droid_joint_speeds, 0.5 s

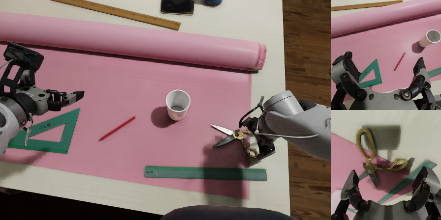R joints 47 -70 -69 -92 140 47 -2, 441 -230 38, 0 0 -100, -88 -48 0, 121. L joints 62 -28 -106 -122 17 9 -79, 458 345 314, 79 -21 -57, -27 -96 -2, 121. Camera 181 52 855, 39 4 -92, 9 -100 0

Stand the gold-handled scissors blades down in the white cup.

[-0.01, -0.08, -0.07, 0.01, 0.03, -0.07, 0.07, 0.00, 0.00, 0.00, 0.00, 0.00, 0.00, 0.00, 0.00, 0.00]
